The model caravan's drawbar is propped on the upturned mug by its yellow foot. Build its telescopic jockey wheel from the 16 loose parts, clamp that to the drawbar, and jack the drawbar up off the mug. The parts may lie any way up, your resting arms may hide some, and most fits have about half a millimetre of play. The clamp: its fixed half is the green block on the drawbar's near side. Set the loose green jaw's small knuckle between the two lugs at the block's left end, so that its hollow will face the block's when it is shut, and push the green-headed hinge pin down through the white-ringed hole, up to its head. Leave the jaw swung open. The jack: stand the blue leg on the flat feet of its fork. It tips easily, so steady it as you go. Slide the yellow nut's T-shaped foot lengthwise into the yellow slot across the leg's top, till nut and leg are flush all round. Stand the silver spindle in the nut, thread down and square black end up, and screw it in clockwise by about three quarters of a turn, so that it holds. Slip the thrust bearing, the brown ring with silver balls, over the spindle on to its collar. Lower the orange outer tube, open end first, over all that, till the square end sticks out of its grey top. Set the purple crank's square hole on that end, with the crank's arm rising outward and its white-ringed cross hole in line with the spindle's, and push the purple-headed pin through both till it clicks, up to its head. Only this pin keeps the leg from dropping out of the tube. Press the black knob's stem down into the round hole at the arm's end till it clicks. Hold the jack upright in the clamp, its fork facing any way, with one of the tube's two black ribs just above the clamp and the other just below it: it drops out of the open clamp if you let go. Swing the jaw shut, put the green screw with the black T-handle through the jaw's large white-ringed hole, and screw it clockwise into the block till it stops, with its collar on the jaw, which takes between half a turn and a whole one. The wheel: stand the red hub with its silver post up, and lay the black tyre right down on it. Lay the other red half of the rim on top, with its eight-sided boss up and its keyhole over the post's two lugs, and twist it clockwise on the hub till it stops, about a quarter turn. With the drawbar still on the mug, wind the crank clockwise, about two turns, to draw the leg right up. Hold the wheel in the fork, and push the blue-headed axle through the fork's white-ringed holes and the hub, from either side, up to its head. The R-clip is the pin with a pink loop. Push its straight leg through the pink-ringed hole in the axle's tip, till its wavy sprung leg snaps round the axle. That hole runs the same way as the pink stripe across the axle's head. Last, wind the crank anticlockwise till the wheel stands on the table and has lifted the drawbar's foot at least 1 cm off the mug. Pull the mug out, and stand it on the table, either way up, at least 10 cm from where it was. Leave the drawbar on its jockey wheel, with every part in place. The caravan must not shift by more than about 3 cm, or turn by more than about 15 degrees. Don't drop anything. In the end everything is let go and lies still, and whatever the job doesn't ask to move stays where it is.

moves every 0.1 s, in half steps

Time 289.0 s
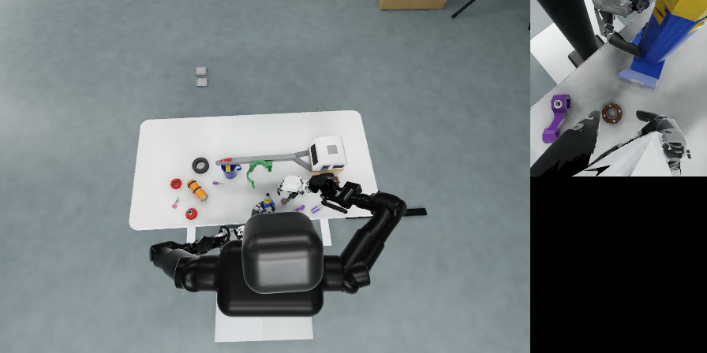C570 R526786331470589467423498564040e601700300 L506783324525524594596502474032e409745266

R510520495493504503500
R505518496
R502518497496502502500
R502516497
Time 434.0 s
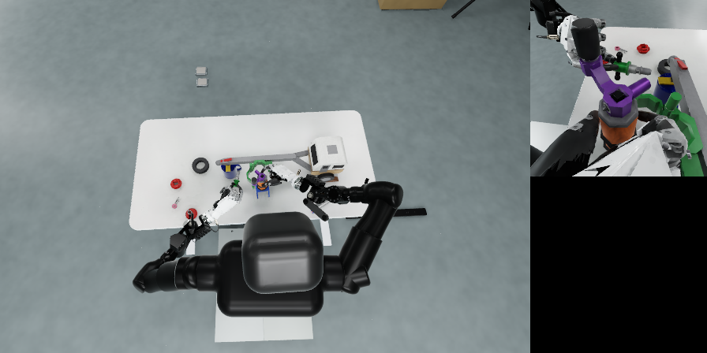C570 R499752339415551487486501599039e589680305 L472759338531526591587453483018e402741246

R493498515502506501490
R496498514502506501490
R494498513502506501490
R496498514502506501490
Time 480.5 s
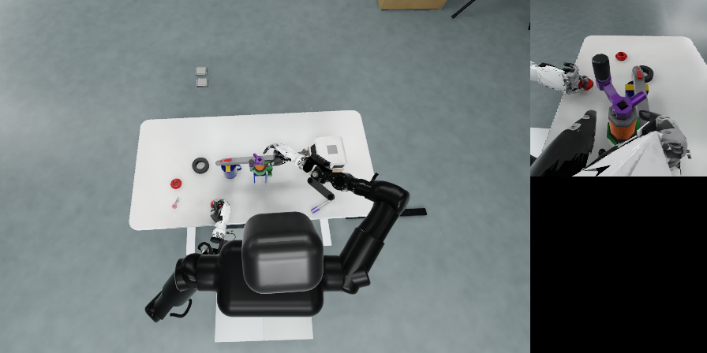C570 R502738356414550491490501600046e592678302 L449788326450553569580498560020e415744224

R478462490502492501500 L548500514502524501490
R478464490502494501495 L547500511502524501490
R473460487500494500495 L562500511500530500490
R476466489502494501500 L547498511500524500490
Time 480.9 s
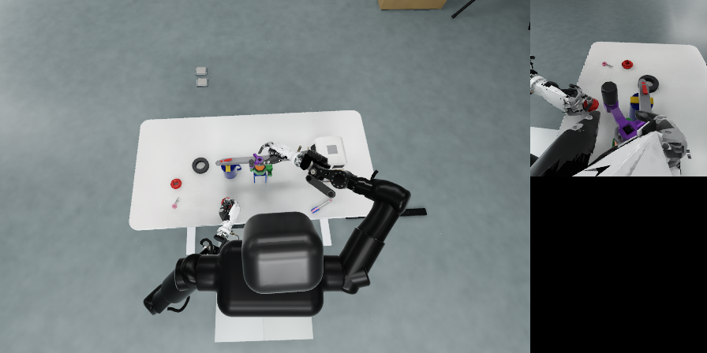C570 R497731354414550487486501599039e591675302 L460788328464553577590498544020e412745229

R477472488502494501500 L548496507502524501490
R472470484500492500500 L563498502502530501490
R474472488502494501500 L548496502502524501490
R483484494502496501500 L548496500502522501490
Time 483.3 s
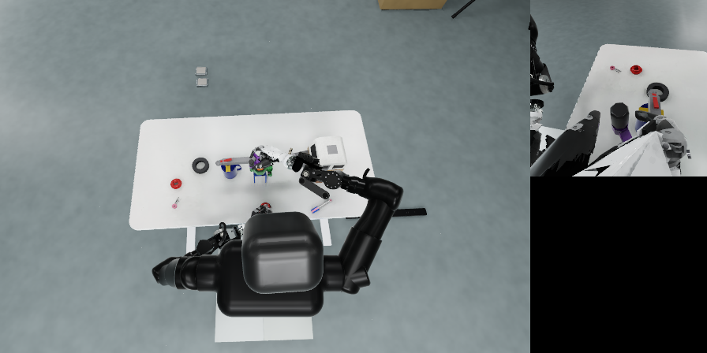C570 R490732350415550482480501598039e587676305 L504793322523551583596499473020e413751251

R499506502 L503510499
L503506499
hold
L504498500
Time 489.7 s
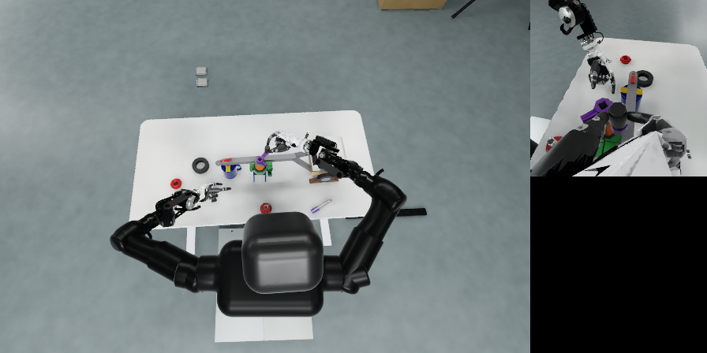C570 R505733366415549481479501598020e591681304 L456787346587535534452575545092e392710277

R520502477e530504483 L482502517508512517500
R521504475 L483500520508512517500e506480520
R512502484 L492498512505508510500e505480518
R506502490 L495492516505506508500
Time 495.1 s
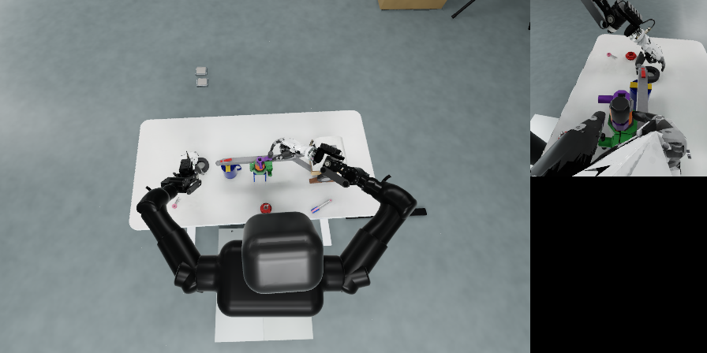C570 R510734359416551482480501598031e598681299 L422796378524597509466499594092e412701302

R496492500 L501514498
R496494500 L500508500
R494494498 L500508500
R496494500 L500510500
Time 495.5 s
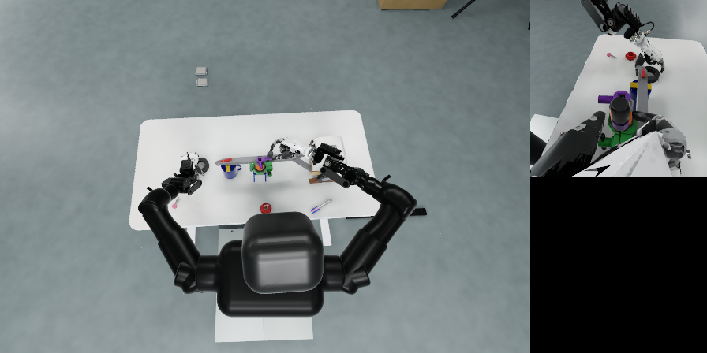C570 R510734359416551482480501598031e598681299 L422798378524597509467499594092e412702302

R496494500 L501512498
R496494500 L500508500500500500489
R496496500 L502502501500500500489
R496496500 L502500501500500500495
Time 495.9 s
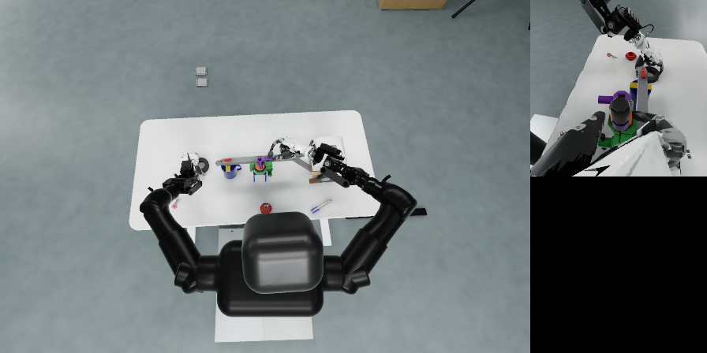C570 R510734359416551482480501598031e598681299 L422799378524597509467499594085e413704302

R496496500
R496496500
R496496500
R497496501 L500498500500498500492
L500498500500500500492
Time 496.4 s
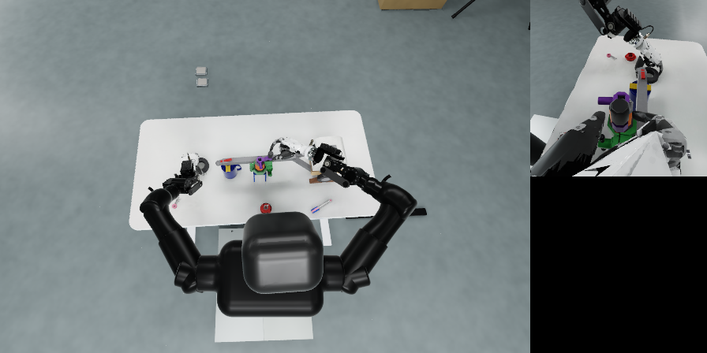C570 R509733359415550482479500598031e598681299 L422799378524597509466499594083e413704302

hold
hold
hold
L500500500500500500460
L500500500500500500460
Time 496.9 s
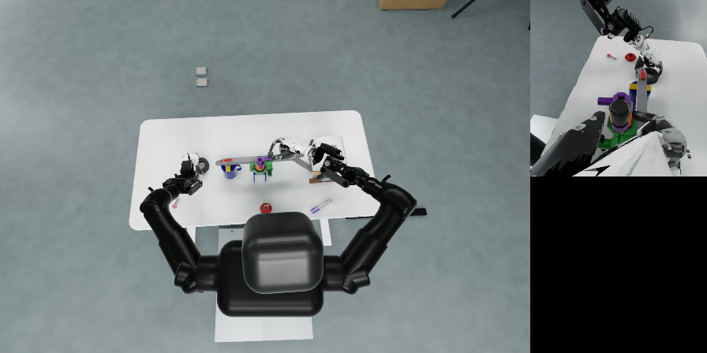C570 R509733359415550482479500598031e598681299 L422799378524597509467499594083e413703302

L500500500500500500460
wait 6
L500480500
L500460500
L498446503
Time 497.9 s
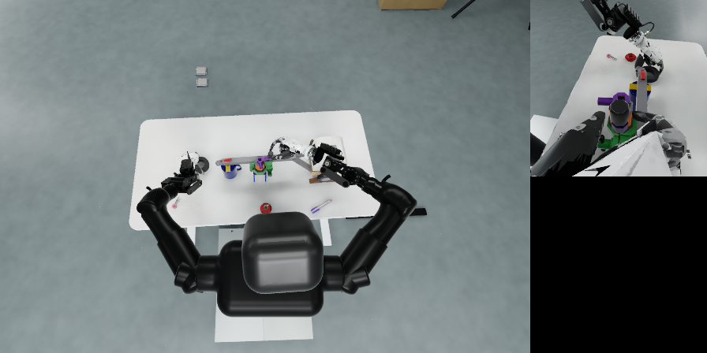C570 R509733359415550482479500598031e598681299 L423796377525597509467500594083e412701302

L501446503500502500490
L511434498501512498490
L520422494503522499490
L530406491504528500490
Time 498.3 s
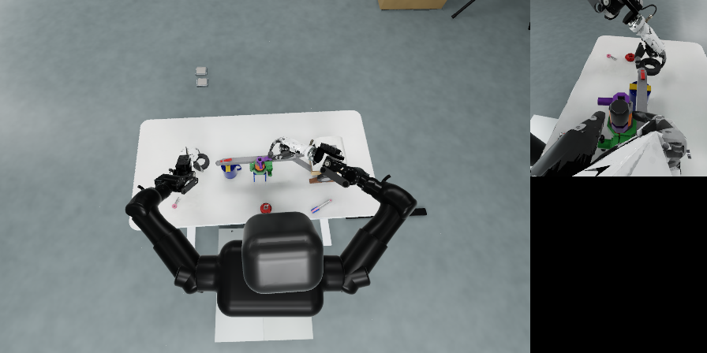C570 R509733359415550482479500598031e598681299 L426783376526596506475500597082e408692299

L537396486504530500490
L545396481503532499490
L550402477503534499490
L554426475502530501490
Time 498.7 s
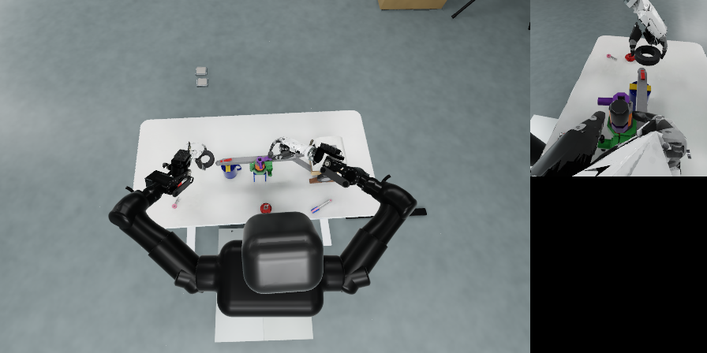C570 R509733359415550482479500598031e598681299 L437763371526597500502499600082e404680291

L554448475502526501490
L555460473500524500490
L558470473500524500490
L562480470499526502490
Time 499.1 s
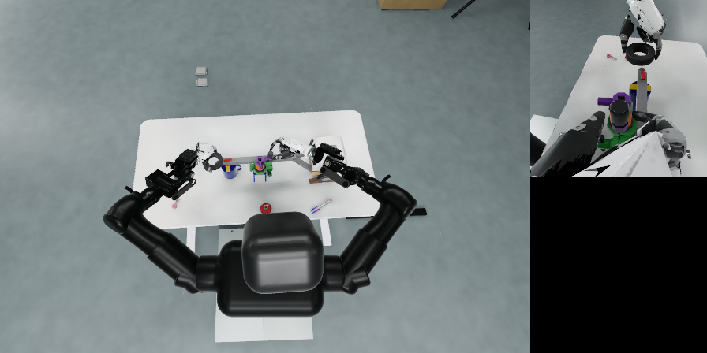C570 R509733359415550482479500598031e598681299 L448756365525597495520500598082e404676289

L560488469497526501490
L561496468497526501490
L563504464499526502490
L564506463499526502490
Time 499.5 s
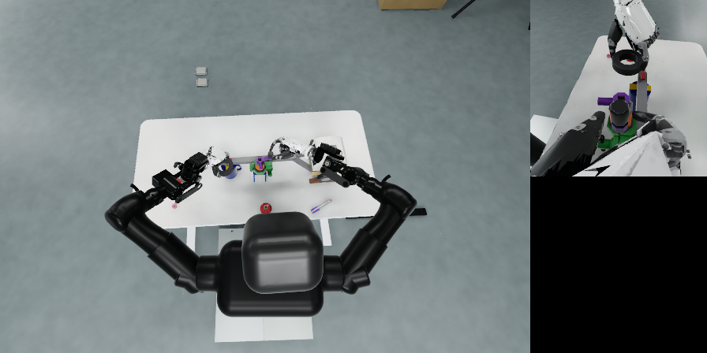C570 R509733359415550482479500598031e598681299 L459756358523597490535501594082e405674290

L563510464497524501490
L563516464498526499490
L562522462500526500490
L538516474500514500490
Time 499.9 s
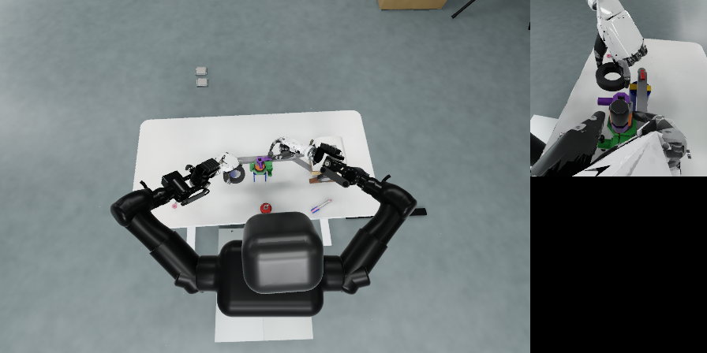C570 R509733359415550482479500598031e598681299 L472759350520597486552502585082e409675293

L535518475498514499490
L545524470500520500490
L559530459498524499490
L536520473498514499490
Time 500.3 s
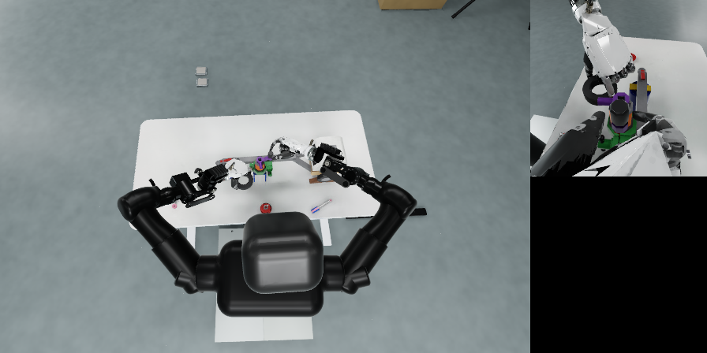C570 R509733359415550482479500598031e598681299 L481763345519597483562502578082e412676297

L533522471498514499490
L543528463501518498490
L552536452498522499490
L531522470498514499490
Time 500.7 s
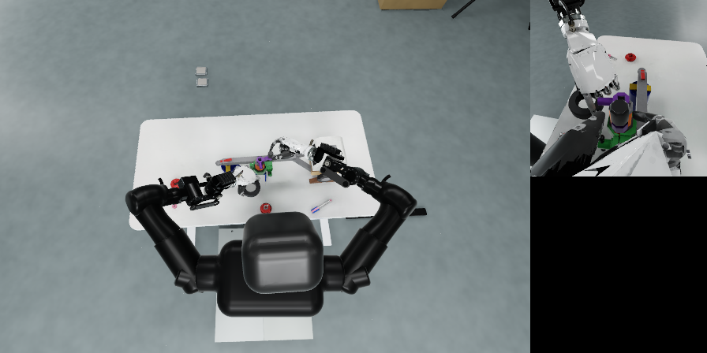C570 R509733359415550482479500598031e598681299 L488768338517597481571501570082e416679301

L530522472500512500490
L540530464501516498490
L550538451498522499490
L531524470498512499490
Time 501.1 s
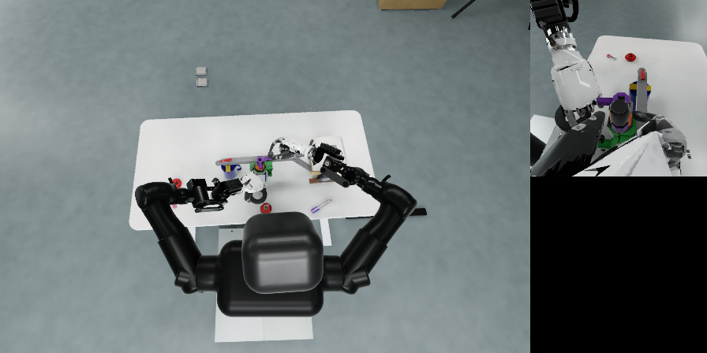C570 R509733359415550482479500598031e598681299 L496773331516597480579500562082e420682304

L530524472500512500490
L534528469500514500490
L537530464498516499490
L523520479500510500490
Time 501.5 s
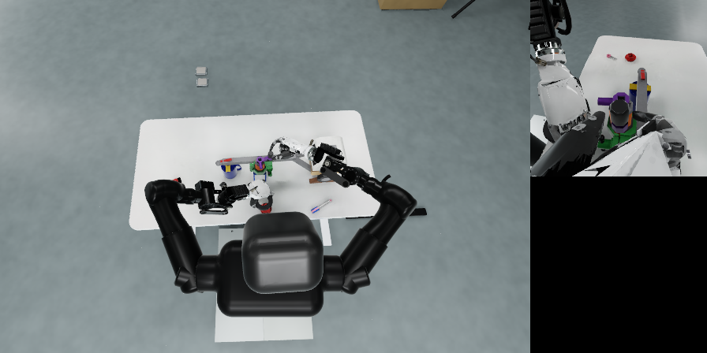C570 R509733359415550482479500598031e598681299 L502778325514597479584500554082e424685308

L515520484500506500490
L514520485500506500490
L514522485
L511516490500504500490
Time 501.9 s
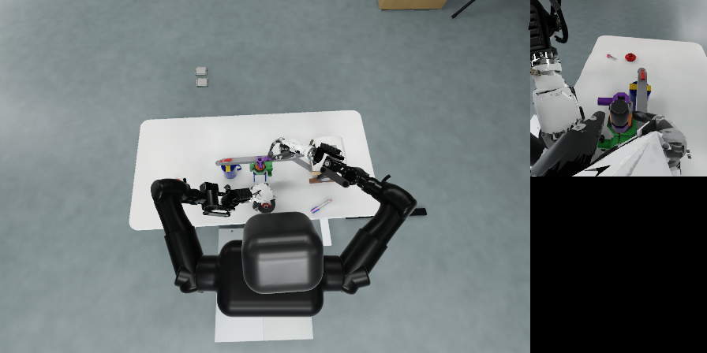C570 R509733359415550482479500598031e598681299 L505781323513597478586500551082e427688309

L503514495
L501516498
L501516498
L501516498
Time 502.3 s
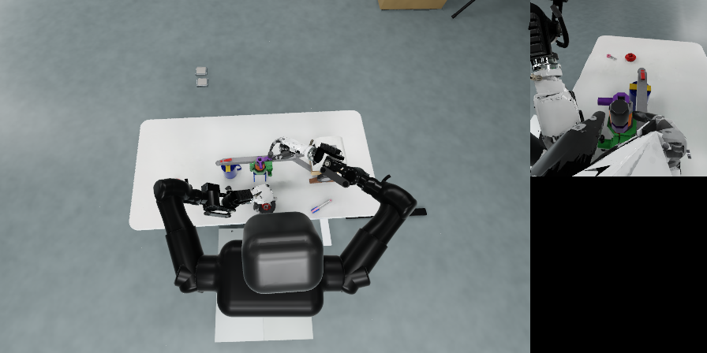C570 R509733359415550482479500598031e598681299 L505784322513597478587499550082e428690310

L500516500
L500512500
L500506500
hold
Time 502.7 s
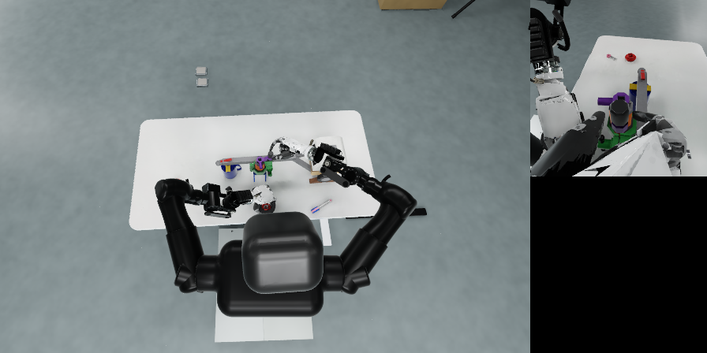C570 R509733359415550482479500598031e598681299 L505785322513597478586500550082e428691310

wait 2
L500506500
L500512500
L501516498
L501516498
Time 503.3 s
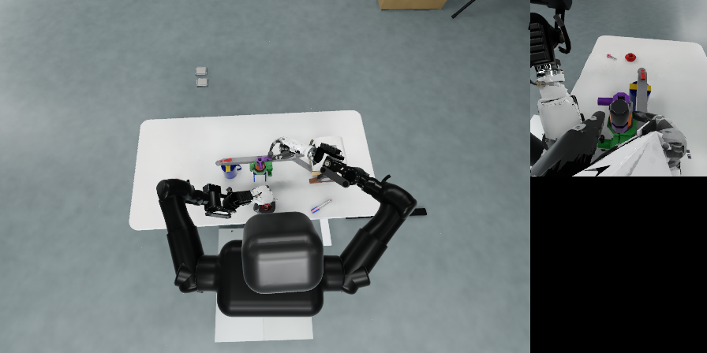C570 R509733359415550482479500598031e598681299 L505788322513597478586499550082e429693311

L501514498
L500514500
L500512500
L500512500
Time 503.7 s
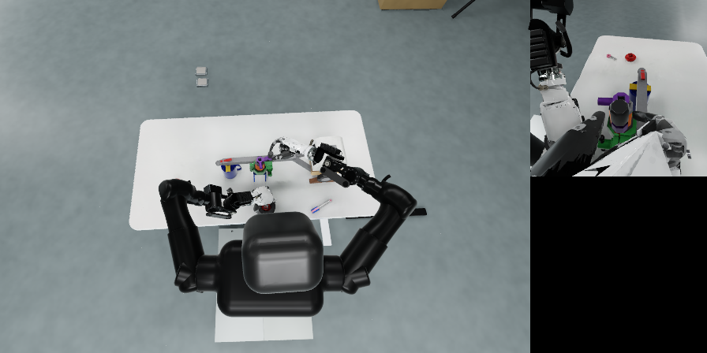C570 R509733359415550482479500598031e598681299 L505790322513597478586500550082e430695311

L500514500
L499512497
L499506497
hold
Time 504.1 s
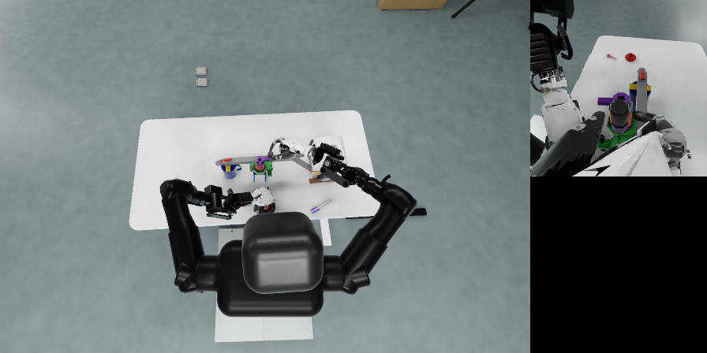C570 R509733359415550482479500598031e598681299 L505792322513597478586500550082e430696311

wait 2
L501502503500500504490
L501506503500500507490
L502504501497500501490
L498504499493500496490
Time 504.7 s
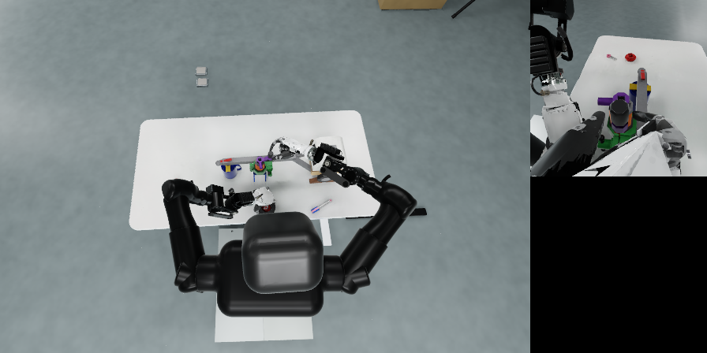C570 R509733359415550482479500598031e598681299 L505793322511597477587502550082e431697312

L499504497497498493490
L500504500504498493490
L501506498507500497490
L500506500507500504490
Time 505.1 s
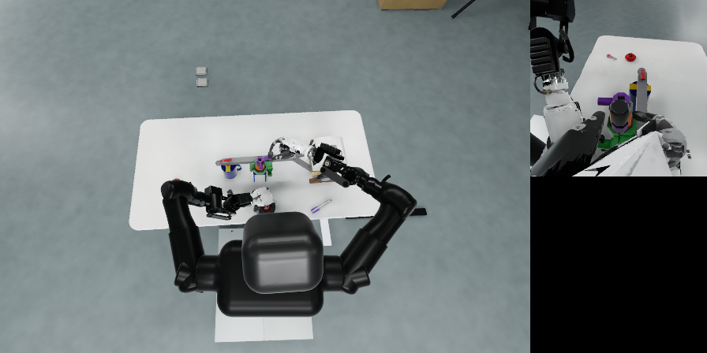C570 R509733359415550482479500598031e598681299 L505794323514597480586498551082e430698311

L500504500503500507490
L500506500497500508490
L497506498492500505490
L493508496490500501490
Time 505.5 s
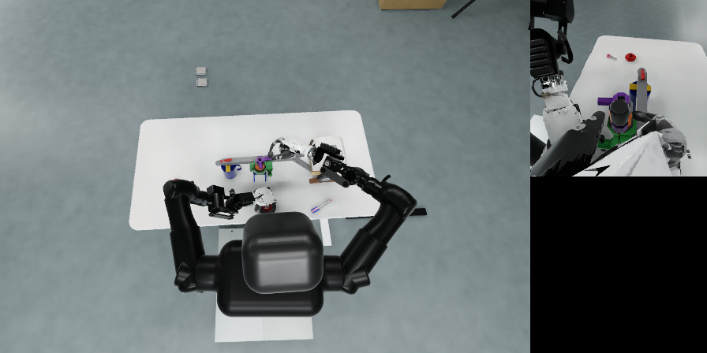C570 R509733359415550482479500598031e598681299 L506794323512597478586500550082e432698312

L493510496496500500490
L494512494503500499490
L494514494
L493516493
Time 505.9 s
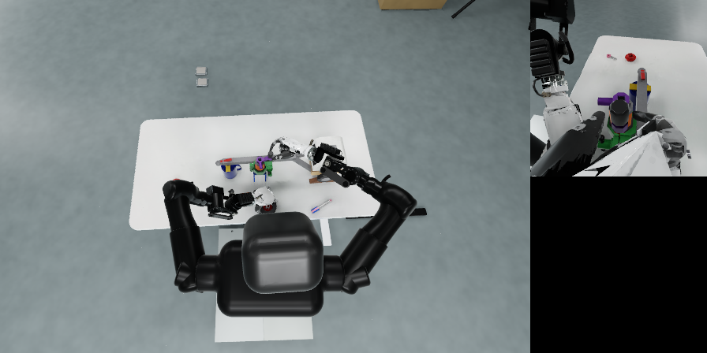C570 R509733359415550482479500598031e598681299 L507794323514597479586498550082e431699312

L490514494
L488514492
L488514492
L488514492
L488514492
L488514492
L488514492
L488514492
L488514492
L488514492
L488514492
L488514492
L488514492
L488510492
L488506492
L488502492
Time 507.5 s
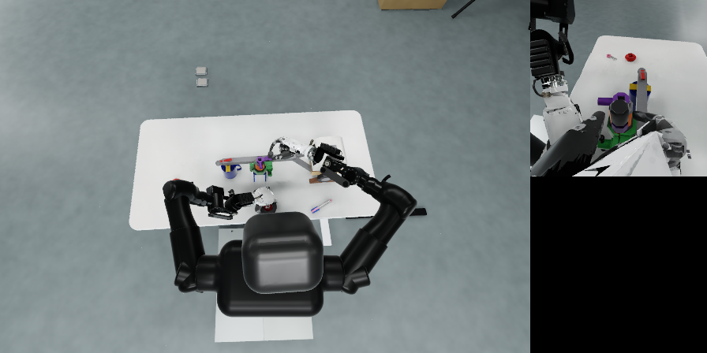C570 R509733359415550482479500598031e598681299 L507794323514597479586498550082e431699312

L490500494
L492500497
L494500498
L496500500
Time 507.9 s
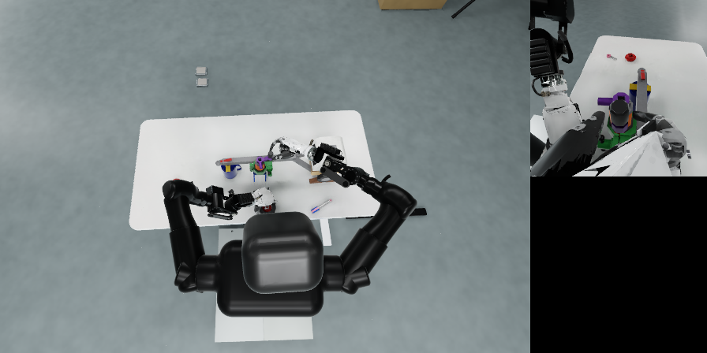C570 R509733359415550482479500598032e598681299 L506794322513597479587499550082e431698312

L496500500
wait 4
L499500502493500500490
L500498504488500500490
L497500505498498496490
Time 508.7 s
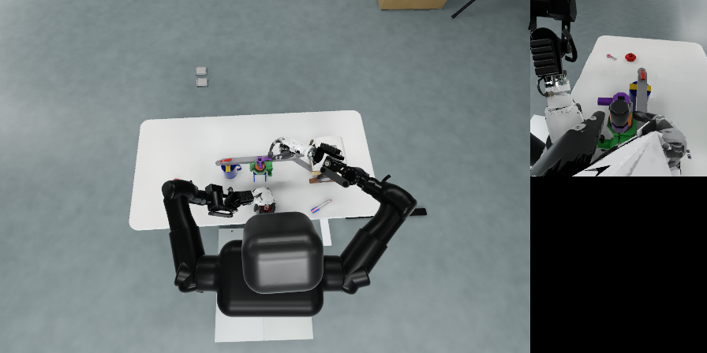C570 R509733359415550482479500598032e598681299 L505794322513596474587502550082e431698312

L494500501508498491490
L497502493510500495490
L500502493511500502490
L508502495507500507490
